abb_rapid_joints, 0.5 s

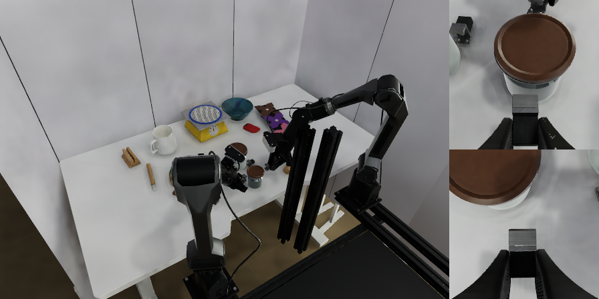R joints 36 87 -45 23 35 -55, 218 -83 55, 11 39 -91, 96 -26 0, 15. L joints -28 85 -34 -72 32 113, 213 60 61, 13 -68 -72, -98 -17 -1, 15. Camera -393 497 848, 64 -40 -66, -53 -85 0
T_ROB_R: MoveAbsJ [35.9,87.1,-44.7,23.0,34.7,-55.2], vmax, fine, tool0;
T_ROB_R: g_MoveTo 15.2;
T_ROB_L: MoveAbsJ [-28.4,85.1,-34.2,-72.3,32.1,112.5], vmax, fine, tool0;
T_ROB_L: g_MoveTo 15.2;

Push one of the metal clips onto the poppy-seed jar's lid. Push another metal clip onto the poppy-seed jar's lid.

T_ROB_R: MoveAbsJ [30.8,93.8,-55.2,28.6,48.7,-84.0], vmax, fine, tool0;
T_ROB_R: g_MoveTo 0.0;
T_ROB_L: MoveAbsJ [-28.3,85.3,-34.3,-72.5,34.1,112.7], vmax, fine, tool0;
T_ROB_L: g_MoveTo 0.0;
